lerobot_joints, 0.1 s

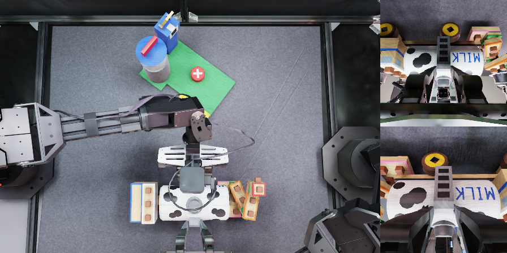R joints 33 38 -33 -35 103 -58, -147 -20 132, 62 1 -79, 0 100 1, 26. L joints 11 33 -18 -43 87 108, -54 -19 131, -70 0 -71, 0 -100 0, 26. Camera 2 -9 844, 12 0 -99, 0 -100 0
{"right_j1.pos": 33.4, "right_j2.pos": 38.2, "right_j3.pos": -32.6, "right_j4.pos": -34.8, "right_j5.pos": 103.0, "right_j6.pos": -58.3, "right_grip.pos": 48, "left_j1.pos": 10.7, "left_j2.pos": 32.5, "left_j3.pos": -18.2, "left_j4.pos": -43.2, "left_j5.pos": 87.5, "left_j6.pos": 108.2, "left_grip.pos": 48}

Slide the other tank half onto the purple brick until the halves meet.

{"right_j1.pos": 32.8, "right_j2.pos": 37.3, "right_j3.pos": -31.1, "right_j4.pos": -34.8, "right_j5.pos": 102.1, "right_j6.pos": -58.3, "right_grip.pos": 0, "left_j1.pos": 9.6, "left_j2.pos": 31.7, "left_j3.pos": -18.5, "left_j4.pos": -43.7, "left_j5.pos": 87.9, "left_j6.pos": 108.3, "left_grip.pos": 0}
